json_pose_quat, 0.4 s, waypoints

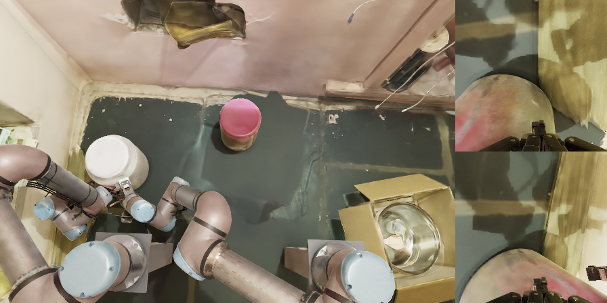R 259 499 157, 33 57 -76, 3 79 61, 1. L 296 638 151, 47 -16 -87, 20 98 -7, 2. Camera 77 1 1629, 26 1 -97, 3 -100 0
{"right": {"position": [0.259, 0.499, 0.157], "rotation": [0.153, 0.068, 0.934, 0.314], "gripper": 0.001}, "left": {"position": [0.296, 0.638, 0.151], "rotation": [0.251, 0.089, 0.962, -0.059], "gripper": 0.002}}

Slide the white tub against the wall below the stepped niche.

{"right": {"position": [0.271, 0.494, 0.159], "rotation": [0.153, 0.072, 0.935, 0.313], "gripper": 0.002}, "left": {"position": [0.311, 0.633, 0.155], "rotation": [0.250, 0.095, 0.962, -0.061]}}
